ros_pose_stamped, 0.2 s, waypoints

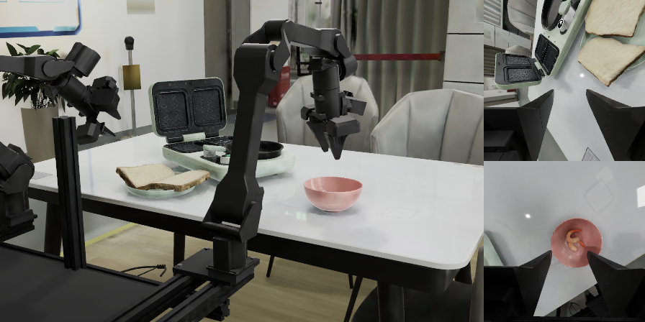R 377 -321 133, 14 -4 -99, -67 -74 -6, 58. L 276 232 157, 75 -11 -65, -66 -22 -72, 50. Camera -827 -832 427, 83 51 -24, 52 -85 -1
right_pose: {position: {x: 0.3772, y: -0.3213, z: 0.1328}, orientation: {x: -0.931, y: 0.358, z: -0.075, w: 0.006}}
right_gripper: {position: 0.0576}
left_pose: {position: {x: 0.2759, y: 0.2318, z: 0.1566}, orientation: {x: -0.695, y: 0.586, z: -0.354, w: 0.218}}
left_gripper: {position: 0.0505}

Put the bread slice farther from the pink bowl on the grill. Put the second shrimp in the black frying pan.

right_pose: {position: {x: 0.3863, y: -0.3291, z: 0.0887}, orientation: {x: -0.887, y: 0.459, z: 0.020, w: -0.034}}
right_gripper: {position: 0.0592}
left_pose: {position: {x: 0.2457, y: 0.1943, z: 0.0631}, orientation: {x: -0.417, y: 0.809, z: -0.267, w: 0.318}}
left_gripper: {position: 0.0514}
